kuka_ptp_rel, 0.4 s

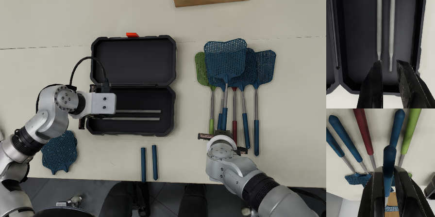R joints -93 -93 111 -34 -52 -8 42, 264 -210 68, 48 -6 -88, 10 100 -1, 12. L joints -73 49 -54 1 -4 48 -77, 321 95 87, 3 -30 -95, -100 2 -4, 16. Camera 145 -201 864, 22 17 -96, 2 -98 -17

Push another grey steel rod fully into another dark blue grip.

R: PTP_REL {A1 1.52, A2 3.44, A3 0.74, A4 3.41, A5 0.81, A6 0.25, A7 -1.35}
R: GRIP(0.0)
L: PTP_REL {A1 -0.99, A2 0.05, A3 -3.90, A4 1.56, A5 -4.86, A6 -1.31, A7 4.39}
L: GRIP(15.9)
